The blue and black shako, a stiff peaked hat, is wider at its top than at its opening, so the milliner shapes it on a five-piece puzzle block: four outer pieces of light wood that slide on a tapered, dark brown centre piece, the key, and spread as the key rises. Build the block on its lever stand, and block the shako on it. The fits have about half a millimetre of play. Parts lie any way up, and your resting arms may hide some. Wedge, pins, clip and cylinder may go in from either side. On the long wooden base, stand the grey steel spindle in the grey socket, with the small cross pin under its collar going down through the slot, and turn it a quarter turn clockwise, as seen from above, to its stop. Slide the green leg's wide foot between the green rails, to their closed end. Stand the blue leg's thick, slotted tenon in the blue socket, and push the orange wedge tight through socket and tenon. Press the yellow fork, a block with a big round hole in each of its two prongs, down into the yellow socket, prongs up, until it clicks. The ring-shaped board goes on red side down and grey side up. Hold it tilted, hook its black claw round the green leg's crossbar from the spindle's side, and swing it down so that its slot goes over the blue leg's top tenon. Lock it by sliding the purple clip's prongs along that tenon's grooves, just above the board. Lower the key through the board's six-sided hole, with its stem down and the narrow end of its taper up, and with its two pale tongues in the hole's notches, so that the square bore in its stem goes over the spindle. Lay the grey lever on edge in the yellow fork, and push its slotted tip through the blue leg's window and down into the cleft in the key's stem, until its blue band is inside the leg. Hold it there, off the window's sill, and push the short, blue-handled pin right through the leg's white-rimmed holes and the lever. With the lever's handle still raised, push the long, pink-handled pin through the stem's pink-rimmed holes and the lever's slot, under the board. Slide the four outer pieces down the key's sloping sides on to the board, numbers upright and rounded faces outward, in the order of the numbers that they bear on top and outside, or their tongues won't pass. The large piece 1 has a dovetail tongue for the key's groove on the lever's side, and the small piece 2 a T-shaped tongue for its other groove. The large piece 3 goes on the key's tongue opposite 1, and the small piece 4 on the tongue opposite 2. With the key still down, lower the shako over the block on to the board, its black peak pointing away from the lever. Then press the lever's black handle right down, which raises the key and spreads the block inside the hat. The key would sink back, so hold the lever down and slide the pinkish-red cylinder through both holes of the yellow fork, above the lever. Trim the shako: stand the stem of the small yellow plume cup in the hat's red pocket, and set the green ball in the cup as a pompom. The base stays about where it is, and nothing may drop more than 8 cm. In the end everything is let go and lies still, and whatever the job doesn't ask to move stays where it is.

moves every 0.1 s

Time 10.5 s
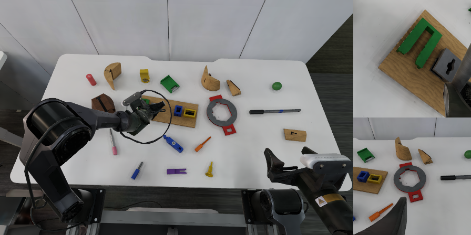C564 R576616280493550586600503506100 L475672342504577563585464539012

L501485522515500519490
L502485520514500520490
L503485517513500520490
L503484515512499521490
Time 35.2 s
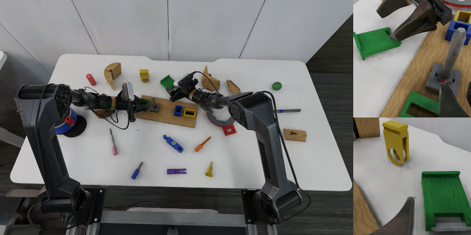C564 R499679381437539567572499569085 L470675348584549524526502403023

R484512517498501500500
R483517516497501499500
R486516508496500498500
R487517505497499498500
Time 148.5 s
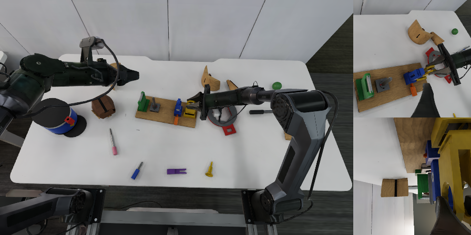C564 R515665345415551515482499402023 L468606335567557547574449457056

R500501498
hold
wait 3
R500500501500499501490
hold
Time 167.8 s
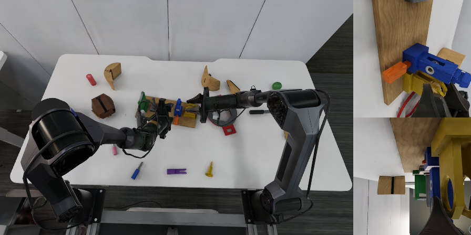C564 R515669344413546514484501401035 L497661334538555574501419559056

R501505500
R500503500
R500502500
hold
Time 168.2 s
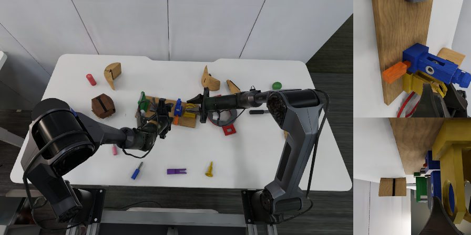C564 R515669344413547515484501401035 L497661334538555574501419559056

hold
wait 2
R509494498
R519488497
R528484495501499499500
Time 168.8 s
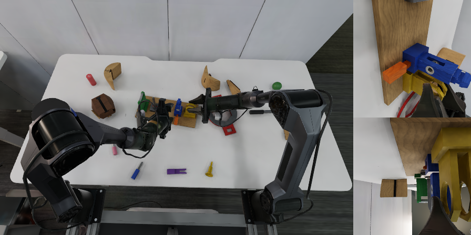C564 R519669344414548516483501402035 L497661334538555574501419559056

R531482493503498499500
R535485489506495494500
R538489487509492489500
R527493489507493491500
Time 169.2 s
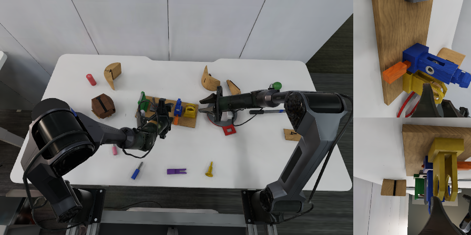C564 R529665342416551516485506401035 L497661334538555574501419559056

R529498488507492488500
R533502486508492485500
R529502488507493487500
R532503488507493485500
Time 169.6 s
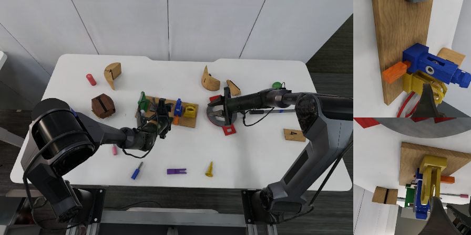C564 R539666338423562513496515401035 L497661334538555574501419559056

R536504487508492482500
R529503489507493485500
R532506488506493484500
R535508486506493483500
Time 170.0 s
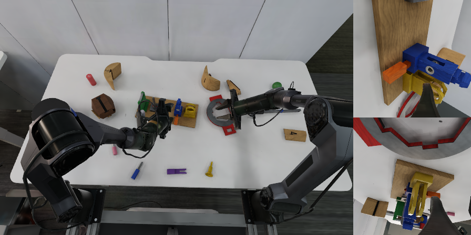C564 R548667334432573512506521402035 L497661334538555574501419559056

R530506489505494486500
R532507488505493484500
R536508487505492482500
R530506490505494485500
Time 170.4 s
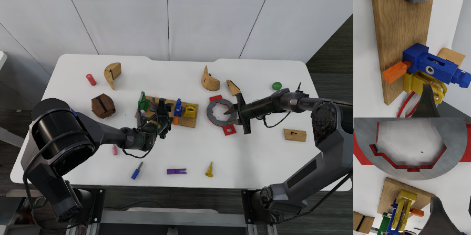C564 R558670330444582510517524404035 L497661334538555574501419559056

R533508490505493483522
R537508489506492481522
R529505493505494485511
R532505493505493484500
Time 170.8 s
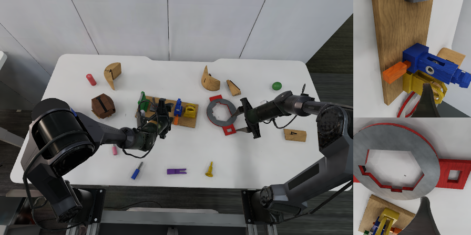C564 R567673326458590510528524407056 L497661334538555574501419559056

R536506493506492482500
R541506492507490478500
R543506493508489477500
R541504497509488478500
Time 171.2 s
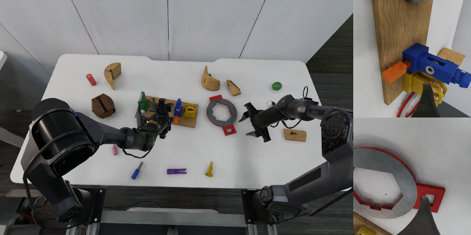C564 R578676322476596512544522413056 L497661334538555574501419559056

R538503499510488479500
R534501502510487480500
R531500505511486480500
R527499508512484481500
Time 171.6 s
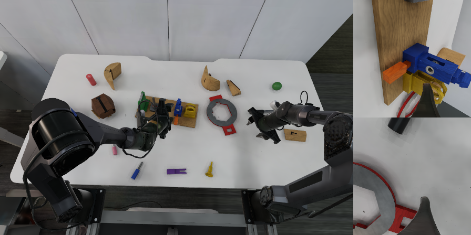C564 R588678321493598518561519423056 L497661334538555574501419559056

R522498511512483483500
R516496513513482485500
R511496515513481486500
R505495516514480488500
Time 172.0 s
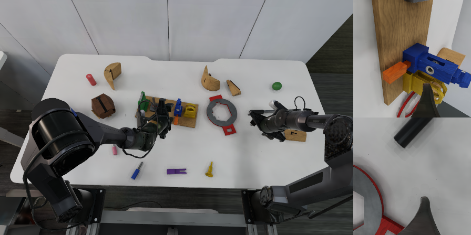C564 R593679323504596529577516438056 L497661334538555574501419559056

R501495518514479489500
R495495518514478490500
R492495519514477491500
R487496518513476492500
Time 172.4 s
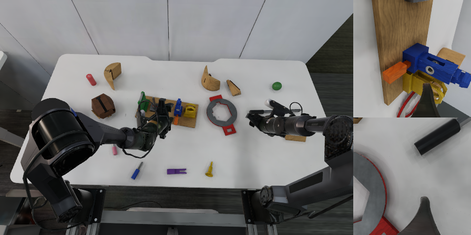C564 R592678327504590543589515458056 L497661334538555574501419559056

R483497517513476493500
R479497516513476494500
R477496515513476495500
R475495515514476496500
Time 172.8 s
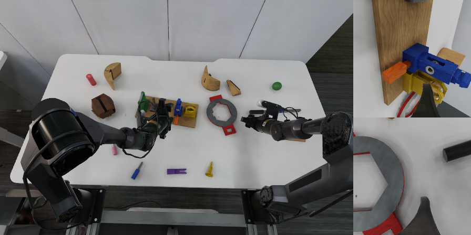C564 R587678331498584554597514482056 L497661334538555574501419559056

R473495514514476496500
R473494513514476496500
R475494512514478496500
R481494510511483497500
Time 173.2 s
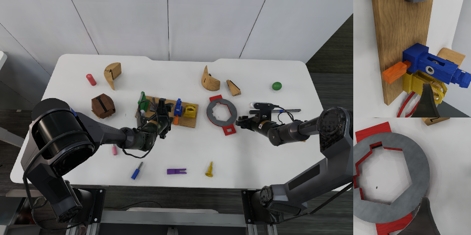C564 R581678334487577563599511507056 L497661334538555574501419559056

R484494509510486497500
R486494508510488497500
R487494507510488497500
R490495506508491498500
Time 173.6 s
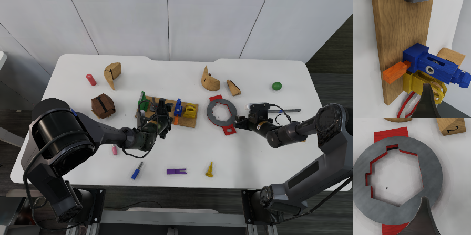C564 R577677336482572567598507519056 L497661334538555574501419559056

R491495507508492498500
R491495507508491497500
R492495506507493498500
R494495506506494498500
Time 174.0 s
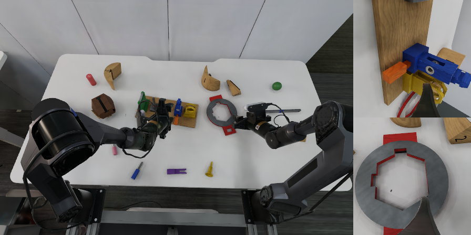C564 R575677337479568570597503526056 L497661334538555574501419559056

R495496507506495498500
R496496506505496498500
R496496505504497499500
R497496504503498500500
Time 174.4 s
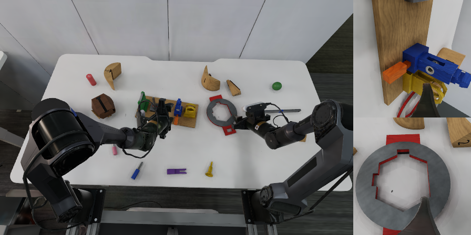C564 R575677338478567571596501529056 L497661334538555574501419559056

R498496504503498500500
R498496504503498500500
R498496504503499500500
R498496503
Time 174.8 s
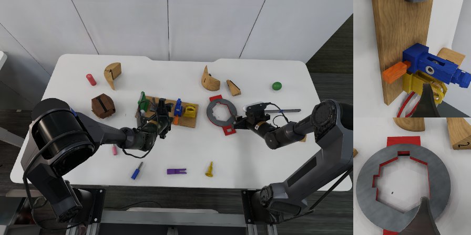C564 R575676338478566572596500530056 L497661334538555574501419559056

R498497502
R499499501
hold
hold
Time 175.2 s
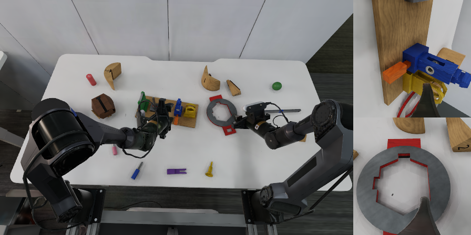C564 R574676339477565573595500530056 L497661334538555574501419559056

hold
hold
R497506507
R495511514
R493514520
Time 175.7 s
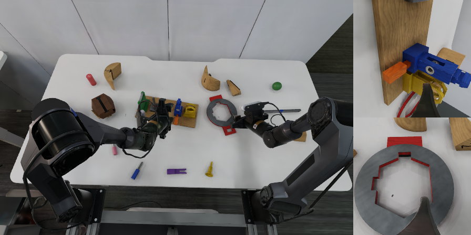C564 R573679341477566572595500530056 L497661334538555574501419559056

R493514522
R495509516
R496509514
R496509513
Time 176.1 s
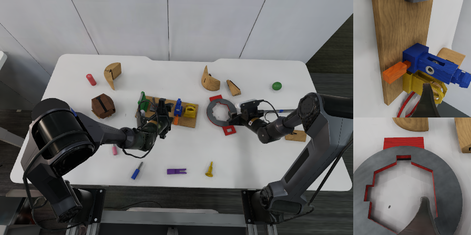C564 R572683345477566572595500530056 L497661334538555574501419559056

R496509513
R497505509
R498503508
R498503508
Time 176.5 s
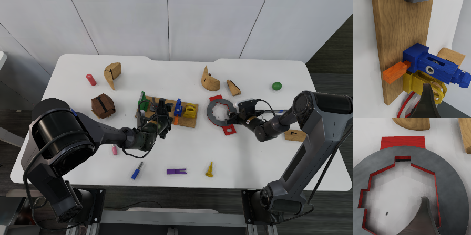C564 R571686348477566572595500530056 L497661334538555574501419559056

R497503509
R497504510
R497503510
R498503508
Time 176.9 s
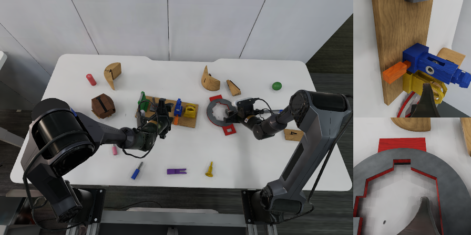C564 R571687350477565572595500530056 L497661334538555574501419559056

R498501505
R499500503
R499500502500499500460
R499500502500499500460
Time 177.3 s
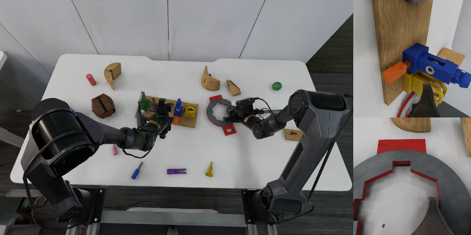C564 R570687351477565573595500530038 L497661334538555574501419559056

R499500502500500500460
R500500501500500500468
R500500501500500500468
R499500501500500500468
hold
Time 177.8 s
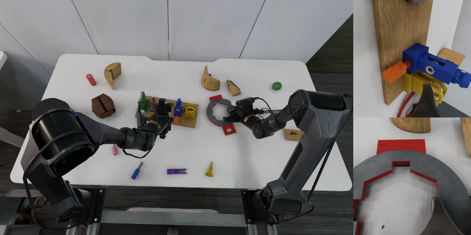C564 R570687351477565573595500530033 L497661334538555574501419559056

hold
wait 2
R500494499 L490492504500502503500
R500487499 L481485508501503506500
R499475499 L466474510503506512500
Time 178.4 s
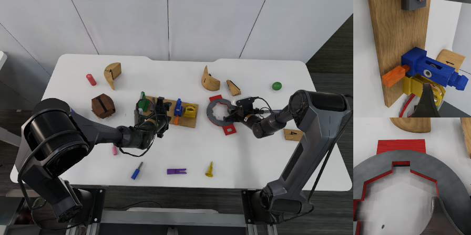C564 R571686351478566572595499530033 L493659335537556574505419559056

R499463499501501501490 L457466510504508515500
R495448501503505500490 L449462511505510518500
R492440503504509498490 L447463511505510519500
R486446505502507497490 L451468512504509518500
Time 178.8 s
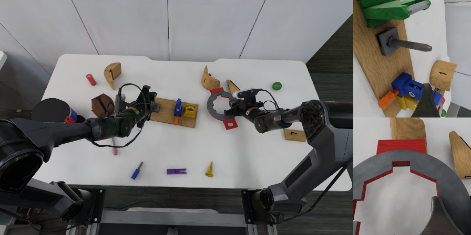C564 R569673352481565573596497527033 L479649339534559574522419554056

R484456507499505497490 L457474512503507516500
R482463508498503498490 L461477512502505514500
R475467510497499499490 L466476513502504511500
R469468510496496500490 L468475513503503510500
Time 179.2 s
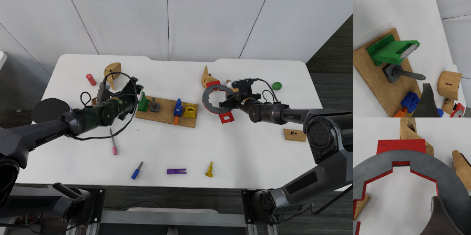C564 R561661355485569570596494526033 L464642343528563573539424551056

R465470510496494500490 L469476512503503509500
R462473508496491501490 L472479510503502508500
R460476507496489501490 L475481508502502507500
R459478506495488502490 L478483507502501507500
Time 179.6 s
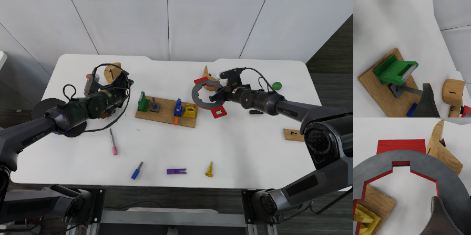C564 R548655357478574563593496537033 L456637346523564573546427550056

R458479505495487502490 L482485505502501506500
R457482504495485502490 L485486504502501505500
R460486502496486502490 L487487502501501504500
R460485501497485502490 L491489502501501502500
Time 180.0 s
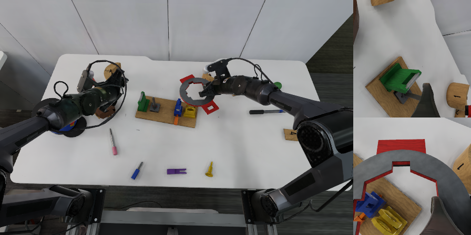C564 R534651358467577554586501552033 L451636346521566573551429550056

R459484501497484502490 L495490502
R464483501498486501490 L497491503
R462484501498484501490 L498491503
R460486500498483501490 L498491503
